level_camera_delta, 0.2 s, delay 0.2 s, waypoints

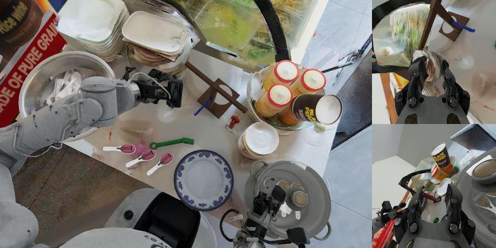R 245 658 8, 49 -1 87, 52 80 -28, 56. L -52 653 311, 61 63 48, -8 65 -75, 32. Camera 891, 0 96 27, 100 0 0

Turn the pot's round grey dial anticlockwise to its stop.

R474518448513503518499 L498516486509517512499
